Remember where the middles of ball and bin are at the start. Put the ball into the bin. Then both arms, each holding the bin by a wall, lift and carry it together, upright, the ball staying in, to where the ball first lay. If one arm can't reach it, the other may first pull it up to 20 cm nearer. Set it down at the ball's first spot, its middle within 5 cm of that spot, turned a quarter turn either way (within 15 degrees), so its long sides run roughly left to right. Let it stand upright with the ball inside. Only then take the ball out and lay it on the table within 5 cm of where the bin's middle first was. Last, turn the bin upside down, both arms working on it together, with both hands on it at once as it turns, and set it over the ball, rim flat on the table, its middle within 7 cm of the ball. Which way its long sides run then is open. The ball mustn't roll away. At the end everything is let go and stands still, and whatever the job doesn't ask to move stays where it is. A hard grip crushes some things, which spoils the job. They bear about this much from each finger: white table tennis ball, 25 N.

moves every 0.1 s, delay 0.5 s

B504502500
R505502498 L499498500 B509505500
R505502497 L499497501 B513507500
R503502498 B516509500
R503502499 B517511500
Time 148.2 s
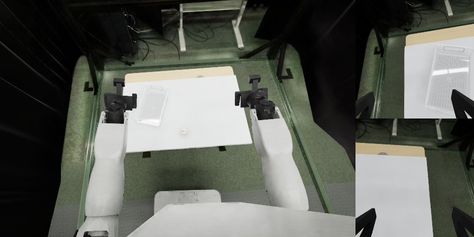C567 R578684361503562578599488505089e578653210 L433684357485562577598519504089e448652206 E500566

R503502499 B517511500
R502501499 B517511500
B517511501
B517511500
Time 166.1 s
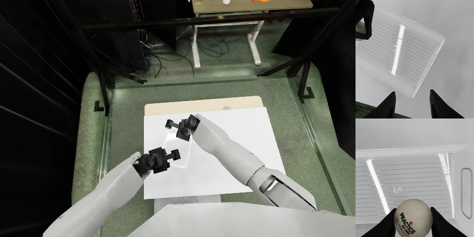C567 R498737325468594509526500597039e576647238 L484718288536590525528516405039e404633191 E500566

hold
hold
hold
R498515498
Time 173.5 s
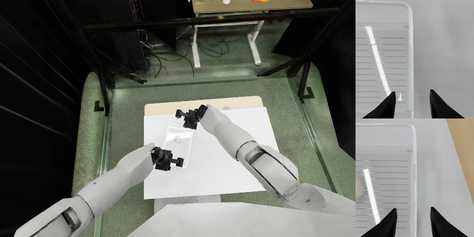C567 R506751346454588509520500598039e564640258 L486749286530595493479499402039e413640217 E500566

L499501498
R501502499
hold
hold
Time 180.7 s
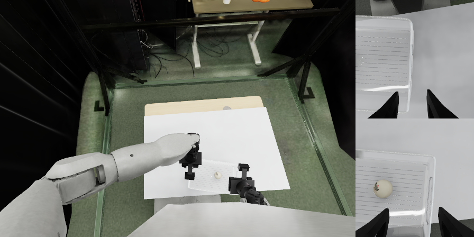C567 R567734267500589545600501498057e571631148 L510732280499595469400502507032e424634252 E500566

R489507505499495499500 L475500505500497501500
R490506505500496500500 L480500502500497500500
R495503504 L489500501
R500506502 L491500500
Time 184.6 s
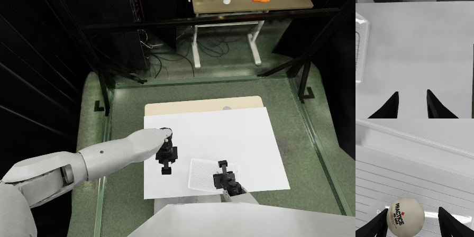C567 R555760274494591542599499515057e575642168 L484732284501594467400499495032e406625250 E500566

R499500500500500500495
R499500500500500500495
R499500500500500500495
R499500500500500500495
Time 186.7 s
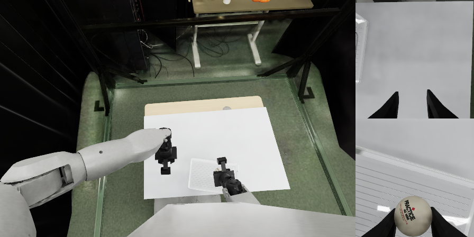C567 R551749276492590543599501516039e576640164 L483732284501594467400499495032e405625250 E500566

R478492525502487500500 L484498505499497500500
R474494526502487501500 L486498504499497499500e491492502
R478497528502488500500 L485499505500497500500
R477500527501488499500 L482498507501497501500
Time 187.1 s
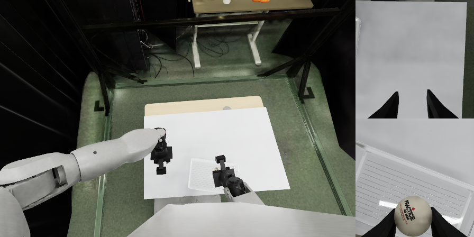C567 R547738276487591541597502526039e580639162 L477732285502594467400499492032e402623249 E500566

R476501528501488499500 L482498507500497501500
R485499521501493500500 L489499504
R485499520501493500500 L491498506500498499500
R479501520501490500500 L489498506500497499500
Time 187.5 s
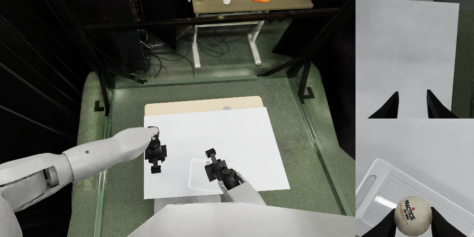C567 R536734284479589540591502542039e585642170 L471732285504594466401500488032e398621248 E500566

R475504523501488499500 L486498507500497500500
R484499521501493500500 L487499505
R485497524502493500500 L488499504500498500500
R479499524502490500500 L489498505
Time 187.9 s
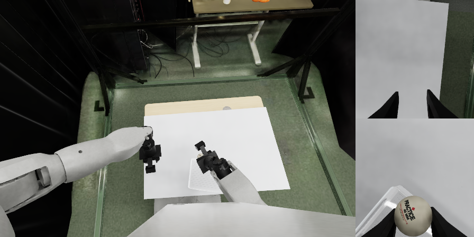C567 R526733294473588539584502554039e587646183 L465732285505594465401499484032e395618247 E500566

R472503524501488500500 L487498506500497499500
R484500520501493500500 L490499504
R486503524502492500500 L492499504e496493505
R481510524502488500500 L494499503e497494506
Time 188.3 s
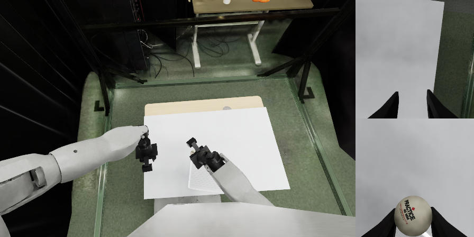C567 R518734299469588535577502564039e587648193 L461731286505594465402499481032e393617246 E500566

R477515519501487500500 L494498507
R483516524502489500500 L497498506
R483523522502488501500 L498499504
R486525520501488500500 L499499504
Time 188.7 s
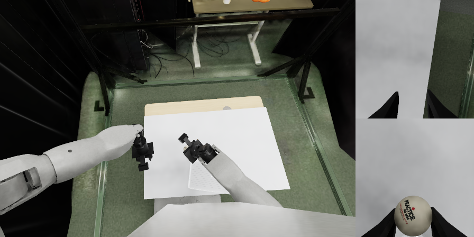C567 R509735305464588531567502574039e586650204 L457731287507594465402500478032e391615245 E500566

R490525514501493500500 L500499504
R492522511501497500500 L500499503
R492520505 L501499503
R494519501
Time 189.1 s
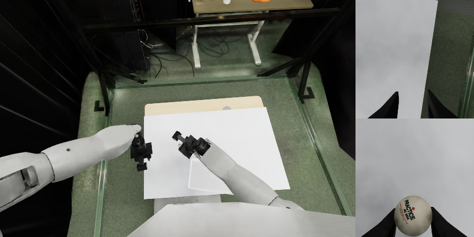C567 R501742310459587525554501584039e584650217 L456731287507593465402500479032e390614246 E500566

R495515502500499500500 Le500497505
R496509502 Le499496505
R497506504 L500499502
R497505505
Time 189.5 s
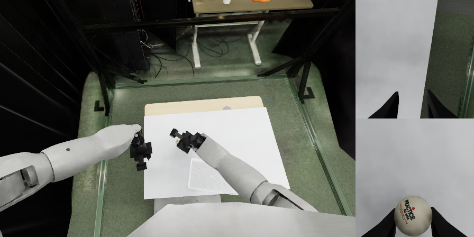C567 R498751317456587523546500589039e578649228 L455731288507593465402500478032e390614246 E500566

R497506505 L500501497
R497507503 L500501498
R497507502
R497506502
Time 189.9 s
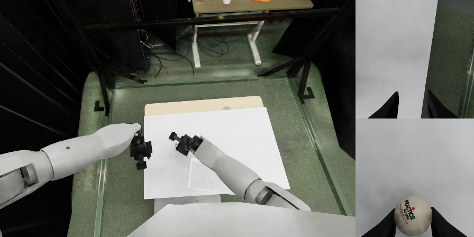C567 R497758315456587521545501589039e573649230 L455730289508594466402500479032e390613248 E500566

R498503502501499500536
R499500502501499500536
R500500501500500500524
R500500500500500500505
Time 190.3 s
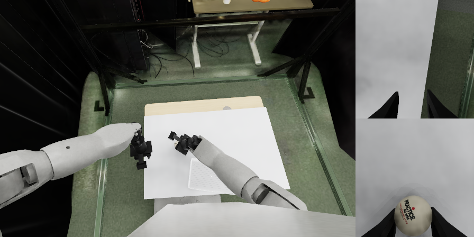C567 R496760316456587522545501589039e571649232 L456730289508594466402500479032e390613248 E500566

hold
hold
hold
hold
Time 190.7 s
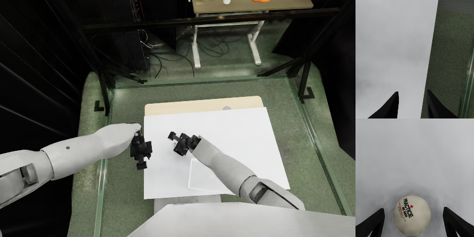C567 R495761316456587522545500589071e570649233 L456730289508594466402500479032e390613248 E500566

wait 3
R502487499
R504473498
R503462499501499500500
R511465496502498499500
R512467494502497499500
R509480494
R509479495504495498460 L503500499
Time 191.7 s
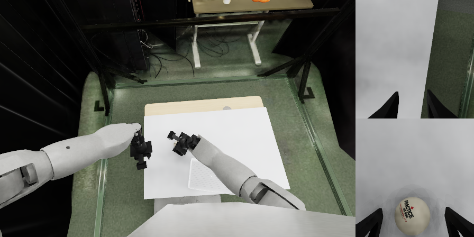C567 R494757317455587522545500590073e571649232 L456730289508594466402500479032e390613248 E500566

R512474493507490497460 L506500497
R507472492506490499474 L506501497
R521480492508490497494 L509501495501500498500
R528484487510487496500 L514501493502501497500
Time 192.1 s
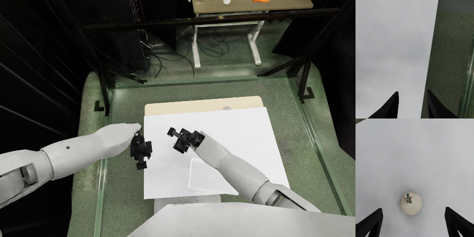C567 R496743317455586524542497591073e582649227 L456730289508594466402500479032e390613248 E500566

R535489483511485496500 L519501491505501494500
R538497479510486496500 L520502489506501492500
R528501483506490497500 L514502488504501494500
R528502482506491497500 L511502488504501494500
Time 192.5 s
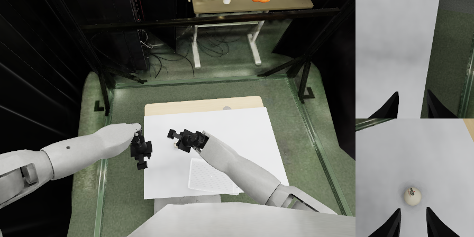C567 R498733314454585525531489594031e592648225 L456730289508594467403500477032e390613248 E500566

R530500483508489497500 L516502490506501492500
R524498484507490498500 L513502490505501494500
R529501482507490497500 L515502487504501493500
R533502481509489496500 L519501489506501491500
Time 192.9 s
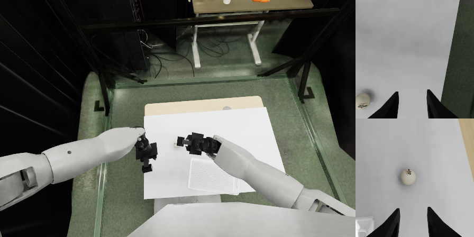C567 R510729309453583529513474596032e608643223 L465730287516595473403511479032e389613246 E500566

R529502481506490497500 L516502490505501493500
R530502481506490497500 L514503488505501494500
R531500482508489497500 L518502490506502492500
R526499483507490498500 L515501490505502493500
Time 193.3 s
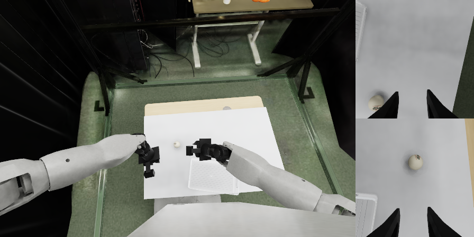C567 R519728304451582530499464593032e619638220 L470731285524595480404521481032e388614242 E500566

R529502481507490497500 L515501488505501493500
R532502480508489496500 L518502488506501491500
R528502481506490497500 L515502488505501493500
R530501481506490497500 L515503487504501494500
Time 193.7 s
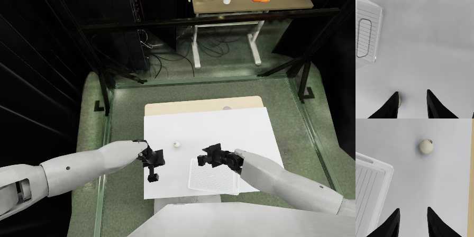C567 R531729297449580532484454587032e630632217 L478731283535593489407533485032e387614240 E500566

R531499482508489497500 L519502488506501492500
R526499483507490497500 L516502490505501493500
R529502480506490497500 L517503486505502493500
R531501480508489497500 L520502488506502491500
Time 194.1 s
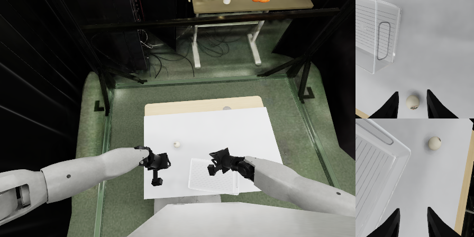C567 R541729291447578534470446578032e639625215 L485731281545589497411545490032e387615237 E500566

R527501483506491497500 L518502490505501492500e505509488
R530502481506490496500 L517504489504501493500e506511488
R531500481508488497500 L518507488505501492500
R527501483506490498500 L515507492505501493500
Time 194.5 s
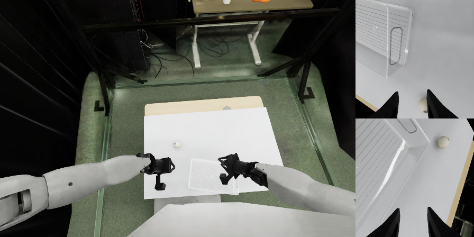C567 R551728286445576534457439566032e647618213 L491731278553585503416553496032e388617234 E500566

R531503480505491496500 L514508494504501495500
R533502480508489496500 L515509497504501495500
R527501482507491498500 L513508497503500496500
R530503481506490497500 L512509495
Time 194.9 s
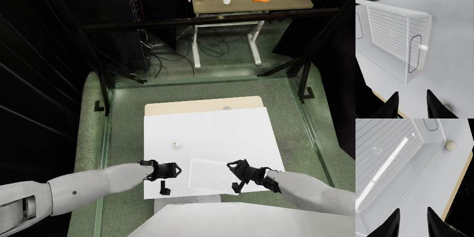C567 R561727280442574535446433552032e653611212 L499731274563577509423563502032e389620231 E500566

R530503482508488496500 L510509496500500499500
R525502485506491497500 L508508497
R520511488505493497500 L507506498
R511516493505493498500 L505505498
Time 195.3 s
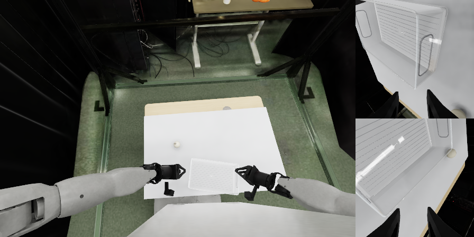C567 R571727273439571534438430536032e657604211 L504733275569571514428569508032e393623230 E500566

R509519495505493497500 L504505498
R501514496504495499500 L503504497
R497510499502498500500 L502503497
R497508503 L501502497
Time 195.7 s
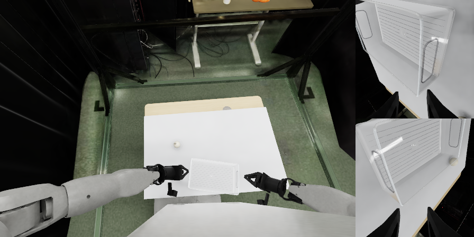C567 R581728267437571531432430520032e660600210 L508736275570570514429570508032e396626230 E500566

R497508504 L500502497
R497508503 L500502497
R496508502 L500501497
R496507502
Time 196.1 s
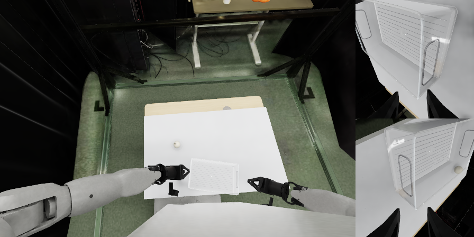C567 R585735264436571530428431510032e659602209 L509737275570570514429570508032e397627230 E500566

R496505502
R498503502
hold
hold
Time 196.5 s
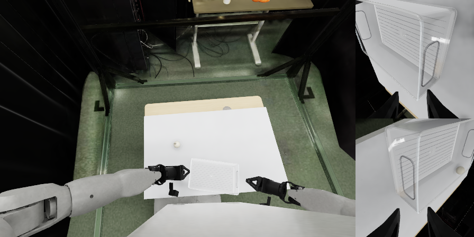C567 R585738265437571530428431510032e657604209 L509737275570570514429570508032e397627230 E500566

hold
hold
R491504500 L504508498
R483508500 L508515497
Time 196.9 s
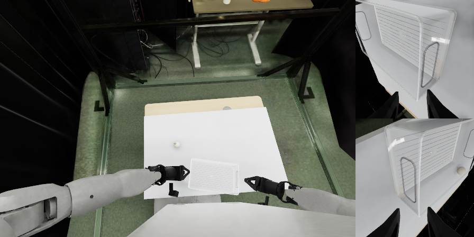C567 R584739265436571531428431510032e656606209 L509737274570570514429570508032e398627230 E500566

R478511501 L513516497
R480511503 L515512497
R487510504 L512509501
R492508505 L509507502
R493506503 L506506501
R495506502 L506506500
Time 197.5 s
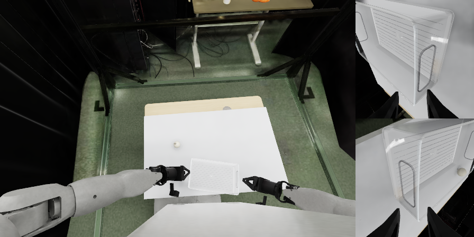C567 R580741265436571530428431510032e654608210 L510741274570570514429570508032e400629230 E500566

R496506501 L505505500
R494507502 L506505500
R494506502 L507504501
R495504502 L505504501
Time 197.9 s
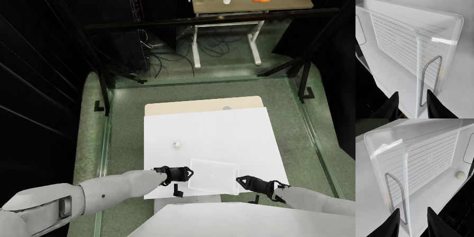C567 R575744267436570531429430510032e651613210 L514744274570570514429570508032e404632231 E500566

R498502501500499500468 L503501500500501499468
R500502500500499500468 L501500500500501499468e501502495
R500500499500500500482 L501499500500500499481e501502495
R498499500500500501492 L500500498500500500492
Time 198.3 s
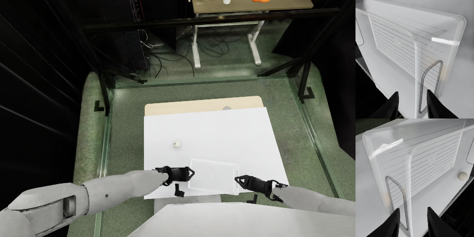C567 R573747267436570531429431509032e649615210 L516746274570570514429570508032e406633231 E500566

R498499500500500501492 L501500501500500500492
R498499500500500501492 L501499501500500500492
R498499500
R498499500
